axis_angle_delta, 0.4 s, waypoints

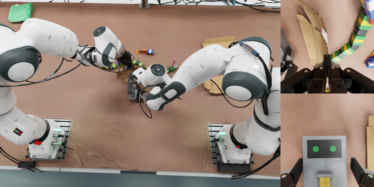R 252 22 25, 1 30 -95, 100 -3 0, 87. L 402 54 93, -1 -38 -92, 100 0 -1, 3. Camera -142 -15 1094, 35 1 -94, 2 -100 -1

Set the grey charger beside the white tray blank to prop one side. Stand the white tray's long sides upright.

right position: -0.4 -0.9 3.4; rotation: -0.93 0.24 0.27 1.3; gripper: 8.8
left position: 0.0 0.0 0.0; gripper: 0.0
